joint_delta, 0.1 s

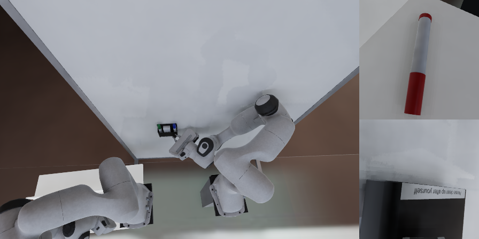R joints -50 78 38 -147 126 114 -15, 333 7 165, 74 66 -9, -67 73 -13, 0. L joints 110 60 8 -129 146 200 71, -53 431 52, 24 -35 -91, -82 -57 0, 45. Camera -128 4 1289, 46 -3 -89, -11 -99 -2

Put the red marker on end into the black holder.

R496495505502497503508500 L486507495495504484511501
